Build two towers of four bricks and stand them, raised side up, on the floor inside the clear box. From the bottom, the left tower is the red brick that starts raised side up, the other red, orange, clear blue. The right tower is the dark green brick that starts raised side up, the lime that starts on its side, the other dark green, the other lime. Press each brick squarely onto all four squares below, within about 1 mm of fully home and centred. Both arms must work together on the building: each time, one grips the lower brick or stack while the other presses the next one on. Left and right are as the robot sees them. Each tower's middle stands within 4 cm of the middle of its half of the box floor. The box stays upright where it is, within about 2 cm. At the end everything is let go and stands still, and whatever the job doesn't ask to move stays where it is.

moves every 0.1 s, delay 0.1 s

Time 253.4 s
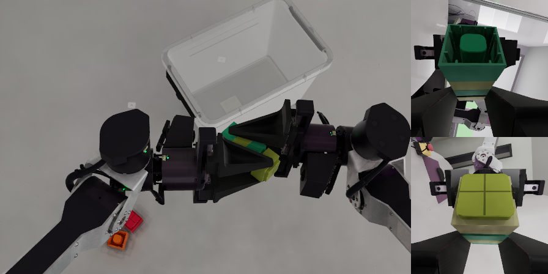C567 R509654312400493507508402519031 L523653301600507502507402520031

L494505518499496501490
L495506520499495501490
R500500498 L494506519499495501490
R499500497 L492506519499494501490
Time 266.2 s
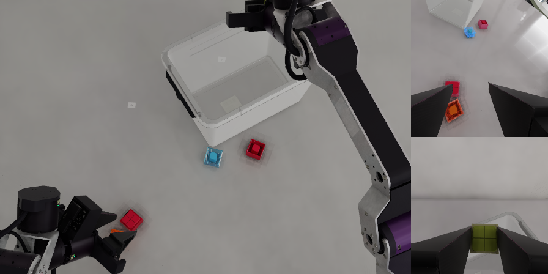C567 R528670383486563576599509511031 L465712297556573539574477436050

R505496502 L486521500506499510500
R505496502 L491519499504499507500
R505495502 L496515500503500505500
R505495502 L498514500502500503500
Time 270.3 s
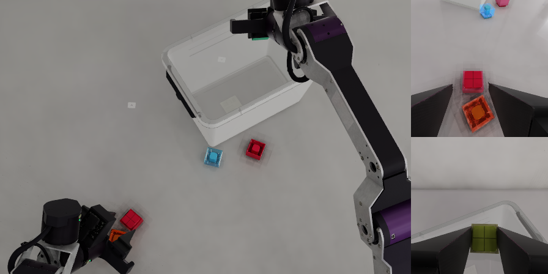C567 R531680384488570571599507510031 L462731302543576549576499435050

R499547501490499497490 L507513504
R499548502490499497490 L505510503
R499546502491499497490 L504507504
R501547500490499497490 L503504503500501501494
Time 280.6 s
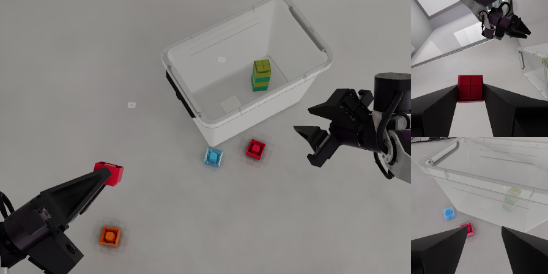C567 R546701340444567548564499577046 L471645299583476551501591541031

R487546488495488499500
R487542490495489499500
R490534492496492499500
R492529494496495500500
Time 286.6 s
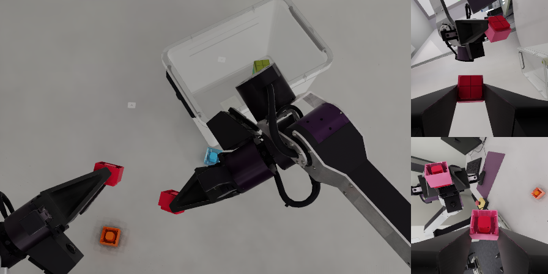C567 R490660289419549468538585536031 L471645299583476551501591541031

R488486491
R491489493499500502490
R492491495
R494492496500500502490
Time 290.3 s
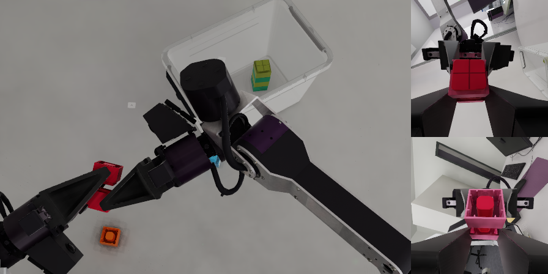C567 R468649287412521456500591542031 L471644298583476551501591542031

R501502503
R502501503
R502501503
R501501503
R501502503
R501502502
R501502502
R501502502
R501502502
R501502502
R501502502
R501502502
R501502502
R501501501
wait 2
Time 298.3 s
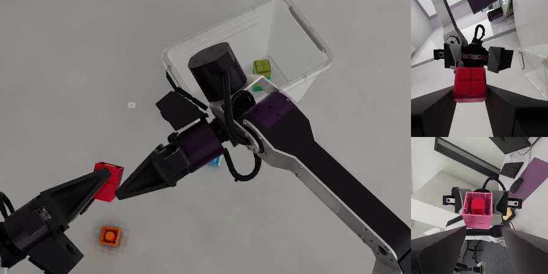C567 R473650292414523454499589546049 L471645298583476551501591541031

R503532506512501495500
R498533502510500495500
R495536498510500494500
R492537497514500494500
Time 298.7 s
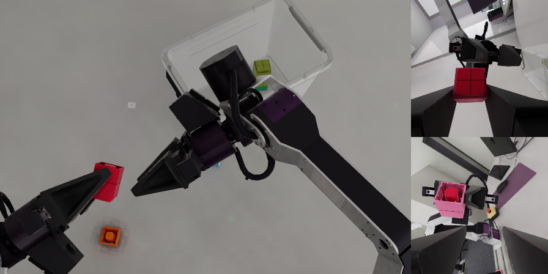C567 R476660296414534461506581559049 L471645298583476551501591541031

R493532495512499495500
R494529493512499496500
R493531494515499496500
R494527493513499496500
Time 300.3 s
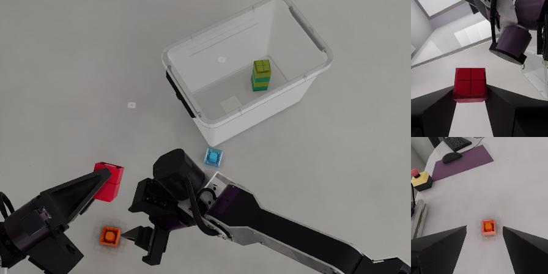C567 R466709295426567503519517597049 L471645298583476551501591541031

R496526493505499495500
R496520495503499497500
R496518498504499498500
R496519497503499498500
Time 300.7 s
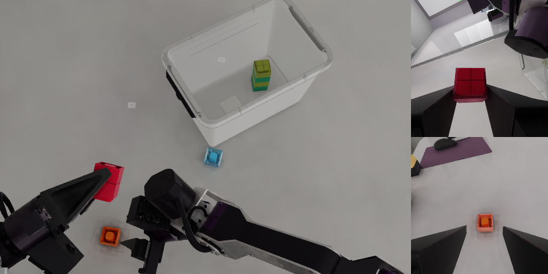C567 R464717295429569509520508598049 L471645298583476551501591541031

R497518496502499498500
R498515497
R498513497502499498500
R498513498502500498500
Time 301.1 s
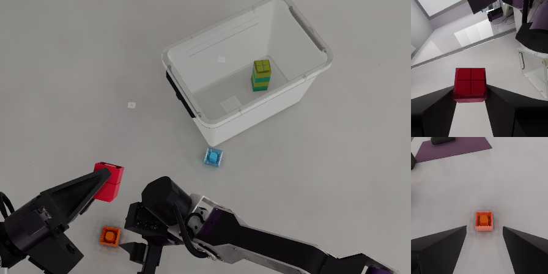C567 R463722295429570511520504598049 L471645298583476551501591541031

R498512497
R498513497501499498500
R499510497
R499507497
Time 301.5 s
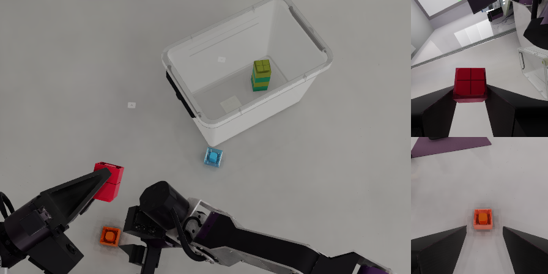C567 R462725295430570513520502598049 L471645298583476551501591541031

R499503498
R499503498
R499503498
R499503498
R499503498
R499503498
R499502498
hold
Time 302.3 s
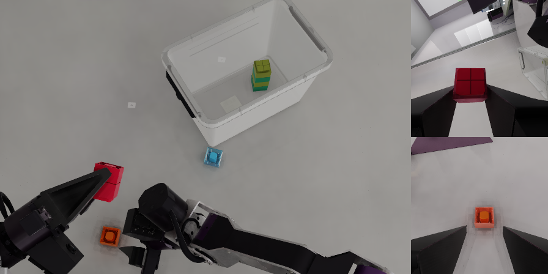C567 R462726294431571513519501598049 L471645298583476551501591541031

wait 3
R492508502
R484516504
R481521504
R482520503
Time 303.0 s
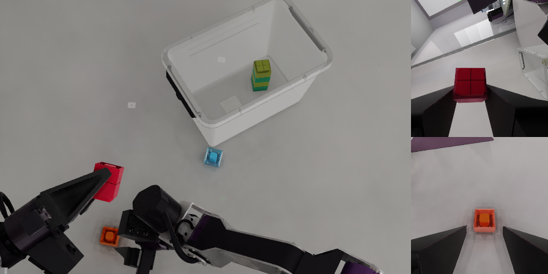C567 R459730295431571513518500598049 L471645298583476551501591541031

R486515503
R489510502
R493505502500500500494
R495502502500500501494
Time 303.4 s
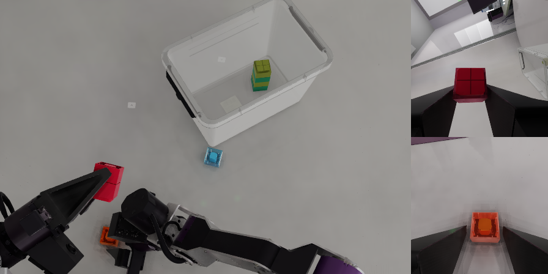C567 R454735295431571512518500598048 L471645298583476551501591541031

R497500501500500501460
R499500500500500500460
R499500500499500500469
R499500500499500500471
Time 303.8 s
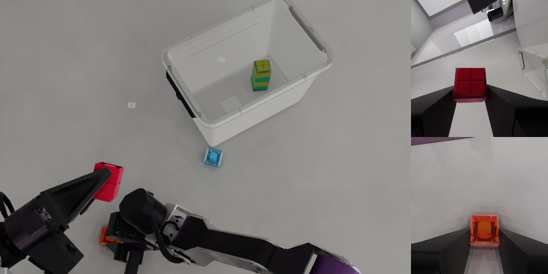C567 R453735296431571513518500598030 L471645298583476551501591541031

R499500500500500500471
R500500500500500500471
R503481499498500500490
R506462498497501500490
R509445497491503503490
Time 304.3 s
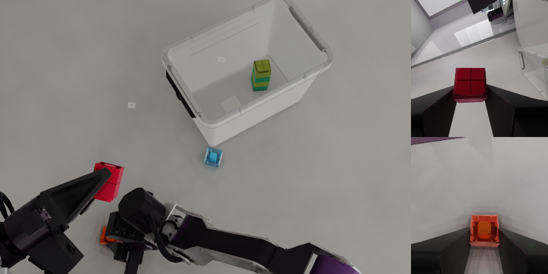C567 R455735295433573511518501598030 L471645298583476551501591541031

R507433497486505507490
R510433500484506507490
R514437500484506507490
R515439498484506507490
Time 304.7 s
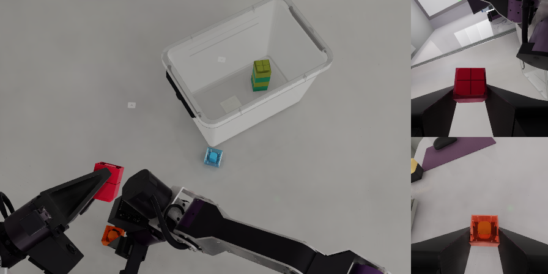C567 R458717291431573499523523595030 L471645298583476551501591541031

R516441496484507506490
R517441496484507506490
R518441495484506506490
R518441496484506506490
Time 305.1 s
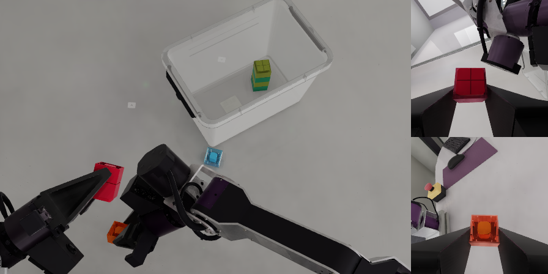C567 R464700288428568487529547583030 L471645298583476551501591541031

R518442495483506506490
R518442495484506506490
R519443494484506506490
R519443494484506506490
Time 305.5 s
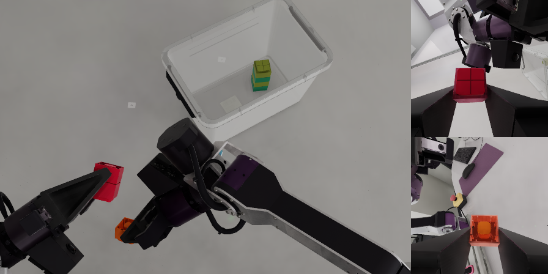C567 R471683285425561475533568566030 L471645298583476551501591541031

R520443493484507505490
R519443493484507505490
R518443492484506506490
R507450492487505506490
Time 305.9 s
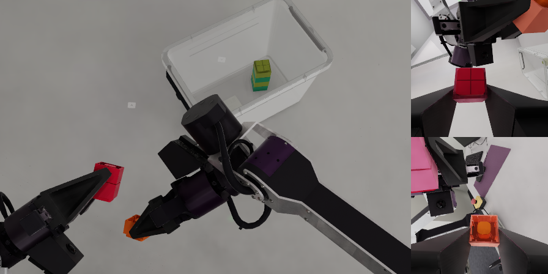C567 R477666283421551467536583543030 L471645298583476551501591541031

R496457492490504505490
R495472493496502504490
R498484495
R501493497
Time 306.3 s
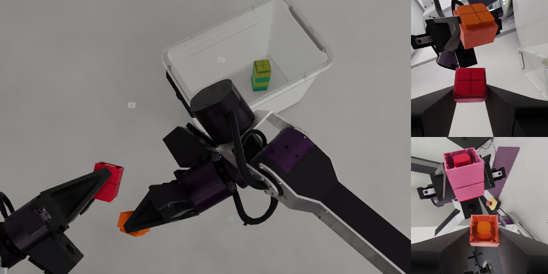C567 R476654281417544466535589531030 L471645298583476551501591541031

R502494497
R502494497
R502493497
R503493497
R503493497
R502494498
R502493498
R503494497
R503494497
R502494497
R502493497
R503493497
R503494497
R503494498
R503494498
R503493498
R502493498
R502494498
R502494498
R503494497
R503494497
R503494497
R494491501
R485489503
R481489505
R481495506500499501490
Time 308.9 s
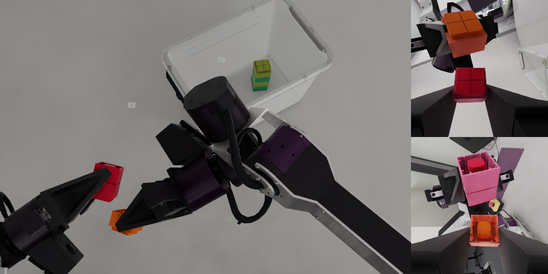C567 R473651281417543466533589532030 L471645298583476551501591541031

R485499507
R488502506
R495507505
R501511505
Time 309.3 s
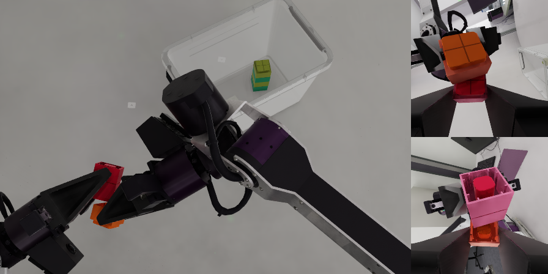C567 R468651283417543465532589532030 L471645298583476551501591541031

R503508503
R502505503501498505490
R501503504504496510490
R500502504504495513490
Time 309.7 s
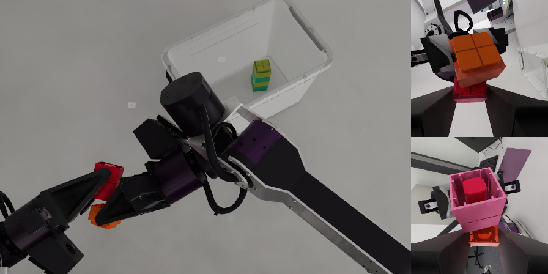C567 R467653284416538462526590534030 L471646299583477551501592540031

R500499503504495513490 L500497499
R499495501504495512490 L500497499
R499490499504496512490 L500497499
R501492499502498508490 L500498499
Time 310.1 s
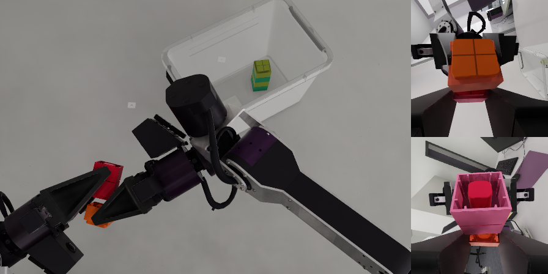C567 R465653284413525457506591541030 L471645299583477551501592540031

R503495499501499503490
R504495499
R504495500
R504495500
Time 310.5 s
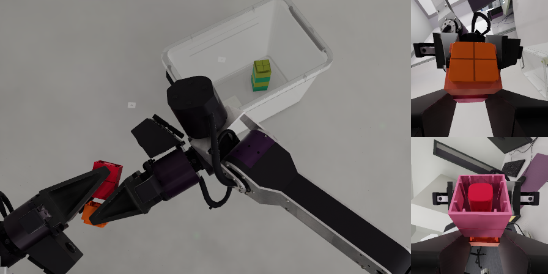C567 R464652284413522456501591542030 L471645299583476551501591540031

R504495500
R503495500
R503495500
R503495500
R504495500
R504495500
R503496500
R503496500
R503495500
R503495500
R503495500
R503495500
R503495500
R503495500
R503496501
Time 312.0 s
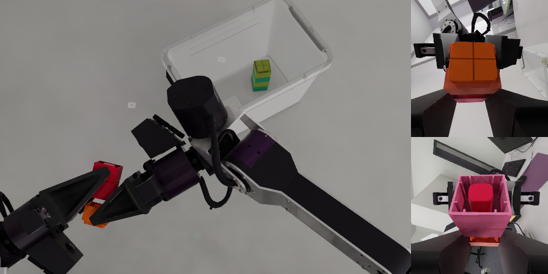C567 R465652284413522456501591542030 L471645299583476551501591541031

R502497500
R501498499
R501498499
R501498499
hold
R500497502
R499495505500499499490
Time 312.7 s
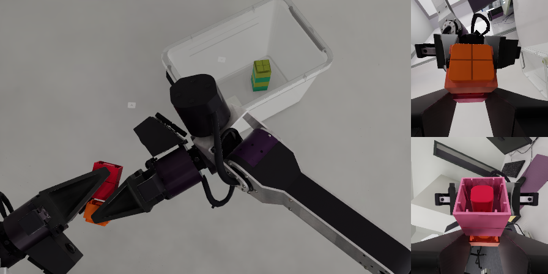C567 R465651284413522456502591542030 L471645299583476551501591541031

R498495507
R497496509
R498499510501500501490 L500502500
R499499509 L500502500
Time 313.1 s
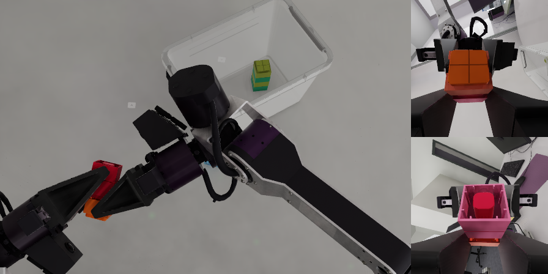C567 R465649285413523456503591542030 L471644299583475551501591542031

R500499508 L500502500
R502499509502501501490 L500502500
R503499509 L501502500
R504498510 L501502500
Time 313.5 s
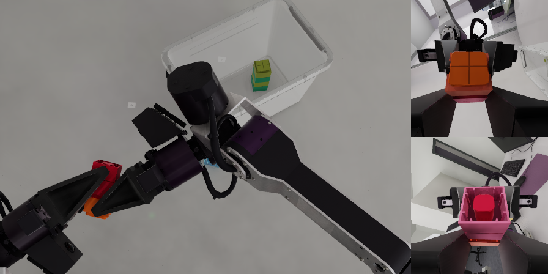C567 R466649286414523455502591542030 L471644299583475551501591542031

R505497511
R505496513502502501490
R503494517503503501490
R501492520503503501490
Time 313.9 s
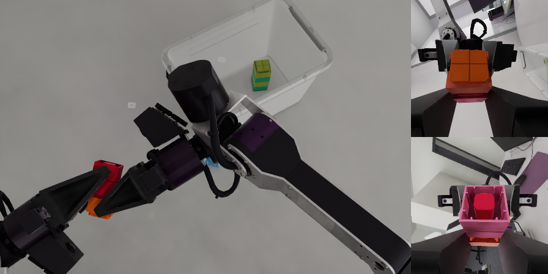C567 R466649286414523454502591542030 L471644299583476551502591541031

R499492521503503502490
R499492521504504503490 L501502498
R500493521504504503490 L502503496
R502493520505504503490 L503504495500503502490
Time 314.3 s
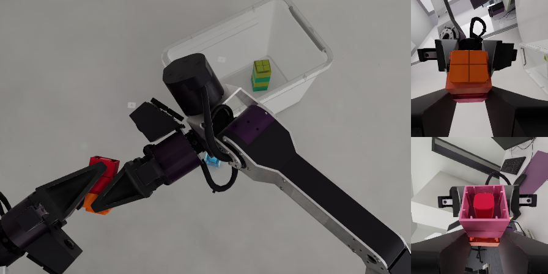C567 R465649287415524453502591541030 L470643300581475553501591541031

R502495514504504502490 L504504495500503502490
R502498510503504502490 L505504494500503502490
R502499507503504502490 L505504494500503501490
R503498505503504502490 L505502493501504501490
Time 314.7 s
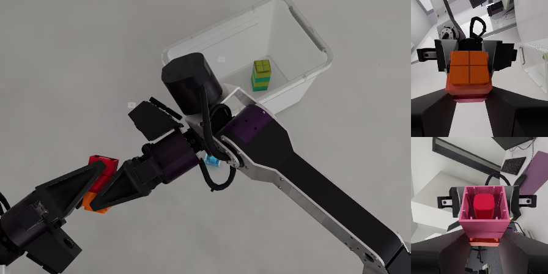C567 R465649287415523453502591541030 L470644300581476554500591541031

R502498503502503502490 L504501494501503501490
R502498501502503501490 L503500495
R501499500 L503500496
R500500498501502501490 L502499496
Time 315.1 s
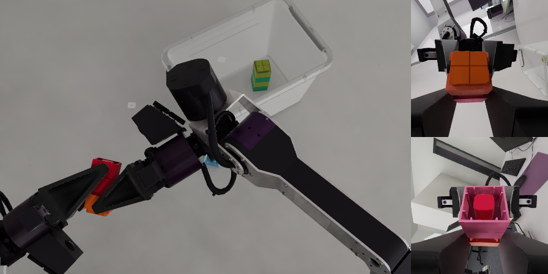C567 R465650287414522454501591541030 L471645300582476553501591540031

R500500498 L501499497
L501499497
R500498500 L501498498
R500498500 L500498498
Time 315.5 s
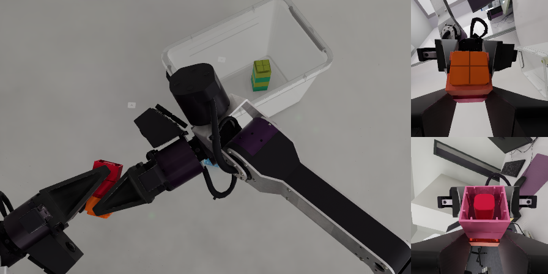C567 R466650286413522455501591541030 L471645299582477552501591540031

R500498500 L500498498
R499498500 L500498498
R499498500 L500498499
R500498501 L500498499
R500498501 L500498499
R499498501 L500498499
L500498499
L500498499
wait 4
R500500498
R500502495501500500490
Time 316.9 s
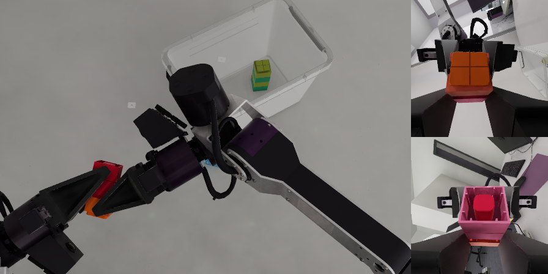C567 R465650286413522455501591542030 L471645299582476551501591541031

R500503494
R500503494
R500503495
R499502495
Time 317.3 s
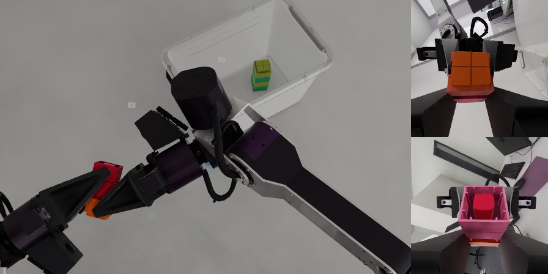C567 R466650286413522457501590543030 L471645299583476551501591541031

R499502496
R499502496
R499502496
R499502496
R499502496
R499502496
R499503496
R499503496
R499502497
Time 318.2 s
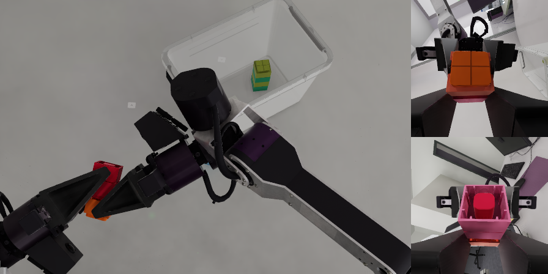C567 R465650286413522457501590543030 L471645299583476551501591541031

R500502497
R500502497
R500502497
R500502497
R500502497
R500502497
R500502497
R500501498
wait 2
R499499500500496498490
R498499501499494497490
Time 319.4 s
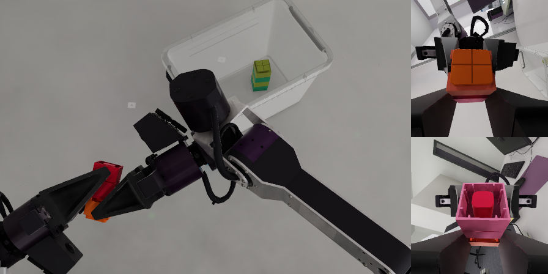C567 R465651285413522457502590543030 L471645299583476551501591541031

R495498507499496498490
R495499510
R497499510 L501502500
R499499510501500501490 L501502500
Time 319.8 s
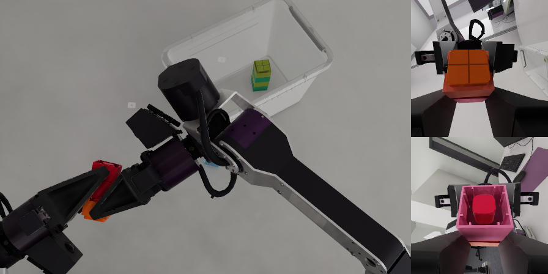C567 R465650285416525452503591542030 L471644299582475551501591542031

R502499509
R503499509502500501490 L501502500
R504499508
R504499508
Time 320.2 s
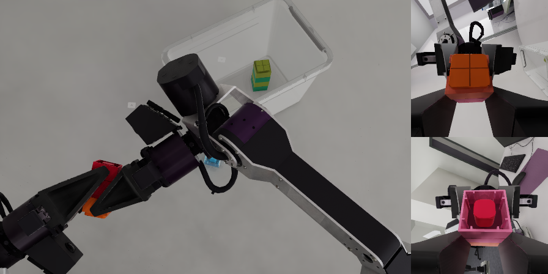C567 R465649286417526451503590543030 L471644299582475551501591542031

R504498509 L501502499
R505497510
R503496514501501502490
R501495517502502502490
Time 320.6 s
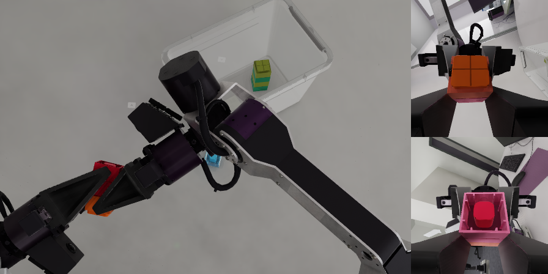C567 R466649286417526451503590543030 L472644298582475551501591542031

R499495517502502502490 L500502499
R499494517502502501490 L501503498
R501495517503502502490 L502503498
R502495516503503502490 L503503496499503501490
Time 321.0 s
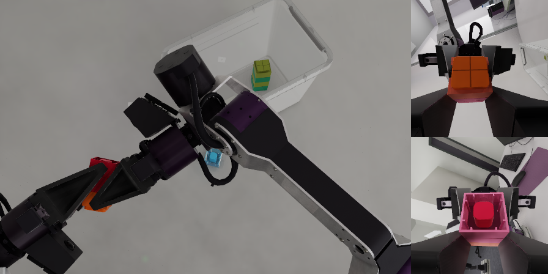C567 R465648288418526450503590543030 L470643300581475553501591542031

R502498511502503502490 L504504495499504501490
R502499506501502502490 L504505495499503501490
R503501503501502502490 L504504495500503501490
R503500501 L504502494500503501490
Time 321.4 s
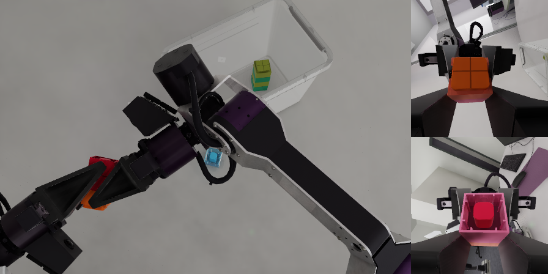C567 R465649288417526450502591542030 L470644300581475554501591541031

R502500499 L504501495500503501490
R501500497500501501490 L503500496
R501501496 L503500496
R500501495 L502500497
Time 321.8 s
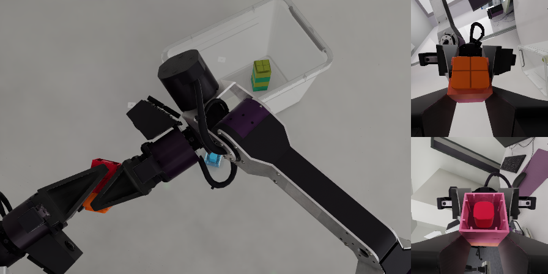C567 R465650287416524451502591542030 L471645299582476552501591541031

R500501496 L501499498
R500500497 L501499498
R500500497 L501498499
R499500498 L500498499
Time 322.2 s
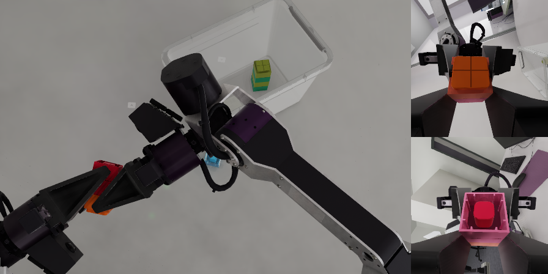C567 R465650287416524452502591542030 L471645299583476551501592540031

R499500498
R499500498
R499500498
R499500498 L500498499
R499500498
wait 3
R501497506501501500490
R502493514502502501490
R502491519503502501490
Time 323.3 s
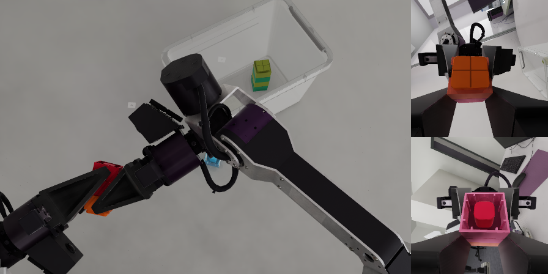C567 R466649287416525452502590543030 L471644299582476551501591541031

R502492522504502502490 L501502500
R502493522504503502490 L501504499
R502494521504504502490 L503505498
R504494520504504503490 L504505496499503501490
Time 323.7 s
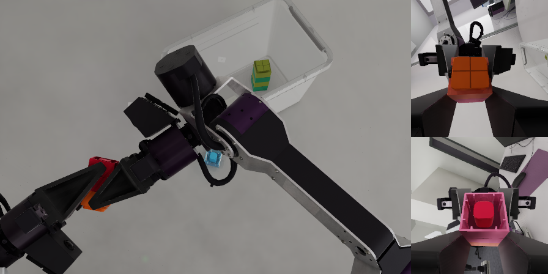C567 R465648288417526451503590543030 L470643300581474553501591542031

R505494520504504503490 L505505495499504501490
R504497514503503503490 L505506495499504502490
R504499508502503502490 L505506495499504502490
R504501505501503502490 L505506495499504502490
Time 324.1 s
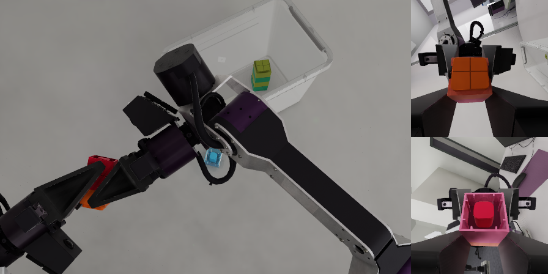C567 R465648288417525451502590543030 L470643300581475554501591542031

R504500504502503502490 L505504495500503501490
R503500502502503501490 L504502496
R502500500501502501490 L503501497
R502500499 L502500497
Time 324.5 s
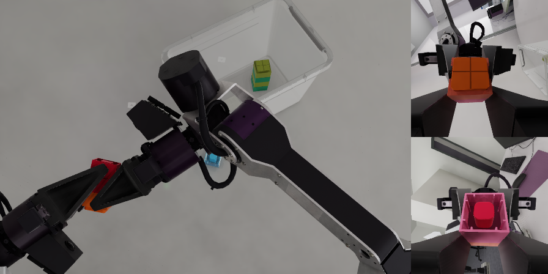C567 R465649288416524452502590543030 L471644299582476552501591541031

R502500498500501501490 L502500497
R501501497 L501500498
R501501498
hold
